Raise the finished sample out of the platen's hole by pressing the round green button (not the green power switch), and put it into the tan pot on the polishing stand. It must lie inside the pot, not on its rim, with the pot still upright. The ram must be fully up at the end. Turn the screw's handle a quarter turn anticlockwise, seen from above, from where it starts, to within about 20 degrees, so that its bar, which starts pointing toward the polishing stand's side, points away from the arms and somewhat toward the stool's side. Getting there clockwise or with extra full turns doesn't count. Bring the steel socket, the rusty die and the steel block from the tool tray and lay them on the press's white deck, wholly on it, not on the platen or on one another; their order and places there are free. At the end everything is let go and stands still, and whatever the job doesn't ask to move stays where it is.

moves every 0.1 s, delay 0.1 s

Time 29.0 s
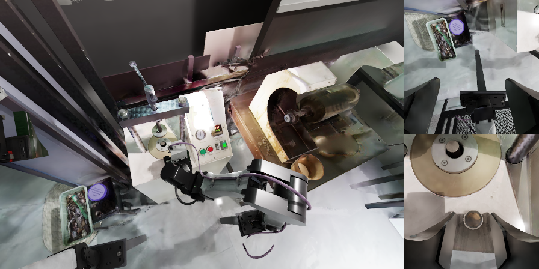C563 R489681308467552579592501538037 L402609286492590542598499522087

R500500499500500500472
R500500500500500500478
R500500500500500500478
R500500499500500500478
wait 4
R502499499500500499490
R504498498499500497490
R508491496499501496490
R512485494498502495490
R526474489497505493490
R537464486497508493490
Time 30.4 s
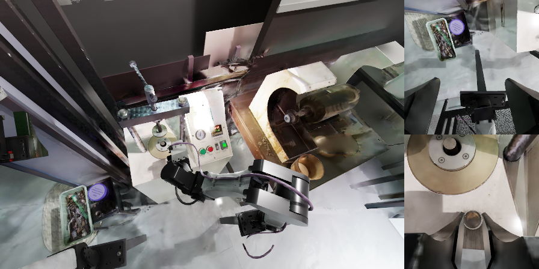C563 R491680308469554578592498538023 L402609286492590542598499522087

R546453482497511495490
R554452479497512495490
R566460482495515494490
R574467486494518494490
R583476493493521494490
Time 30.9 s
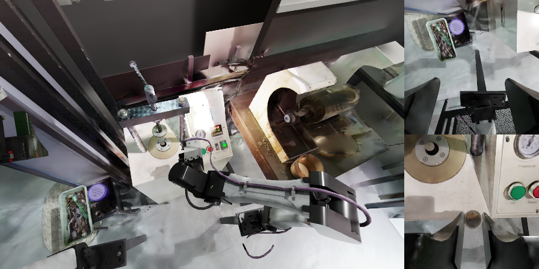C563 R505663302478558579596499528023 L402609286492590542598499522087

R589482499493523495490
R594486505492525495490
R593488505492525496490
R589489504491523497490
R585491501490521498490
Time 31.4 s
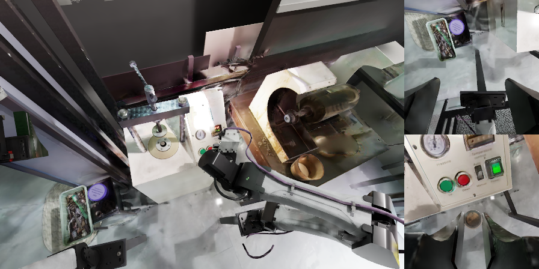C563 R535655306502563578600499499023 L402609286492590542598499522087

R582492499490520499490
R579494497489518499490
R578496496489517500490
R576498495489516501490
R574499493490515502490
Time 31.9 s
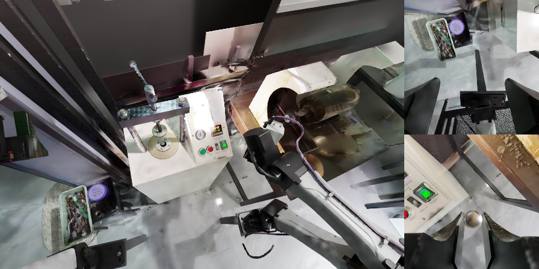C563 R568650311526569567593501462023 L402609286492590542598499522087

R571500493492515503490
R570500493493515504490
R569499495496516505490
R569499499497517506490
R570495503500518506490
